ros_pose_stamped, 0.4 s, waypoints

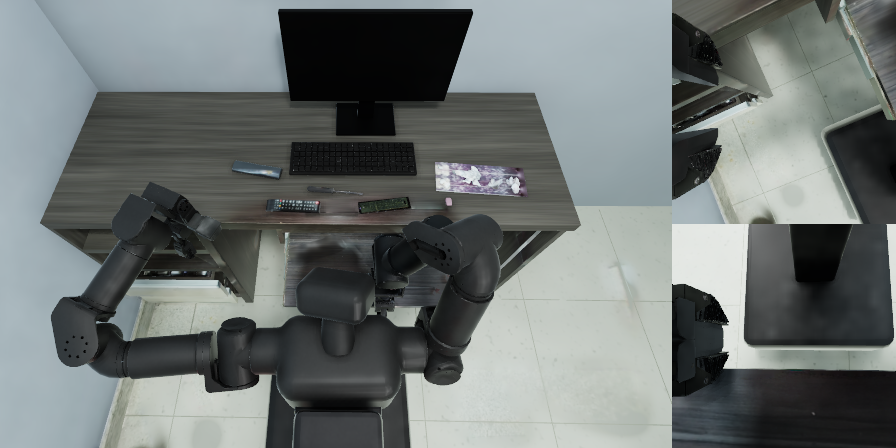R 155 -131 -3, -14 -1 -99, 99 0 -14, 0. L 320 408 173, 0 0 -100, -91 42 0, 45. Camera -148 3 1159, 48 0 -88, 0 -100 0
right_pose: {position: {x: 0.1554, y: -0.1310, z: -0.0028}, orientation: {x: -0.705, y: -0.706, z: 0.050, w: 0.046}}
right_gripper: {position: 0.0000}
left_pose: {position: {x: 0.3197, y: 0.4077, z: 0.1729}, orientation: {x: 0.537, y: -0.843, z: 0.000, w: 0.002}}
left_gripper: {position: 0.0446}

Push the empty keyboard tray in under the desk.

right_pose: {position: {x: 0.2537, y: -0.1301, z: -0.0030}, orientation: {x: -0.707, y: -0.705, z: -0.039, w: -0.041}}
left_pose: {position: {x: 0.3197, y: 0.4079, z: 0.1726}, orientation: {x: 0.537, y: -0.843, z: 0.000, w: 0.001}}
left_gripper: {position: 0.0448}
